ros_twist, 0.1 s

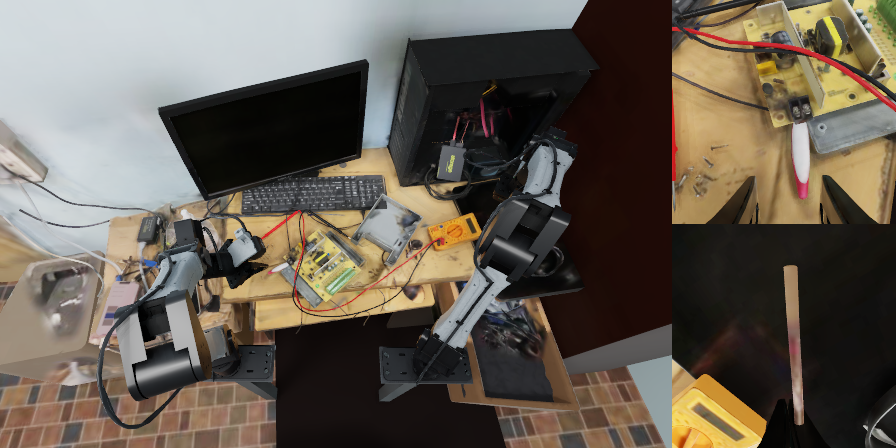R 373 -459 120, 11 -6 -99, -49 -87 0, 2. L 230 171 76, 39 -67 -64, -88 -47 -5, 32. Camera -145 -8 893, 51 -1 -86, 1 -100 2

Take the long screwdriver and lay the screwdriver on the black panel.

right_twist: {linear: {x: 0.021, y: -0.024, z: -0.078}, angular: {x: 0.09, y: 0.15, z: 0.06}}
right_gripper: {position: 0.000}
left_twist: {linear: {x: -0.002, y: 0.000, z: -0.030}, angular: {x: -0.02, y: 0.02, z: 0.02}}
left_gripper: {position: 0.031}
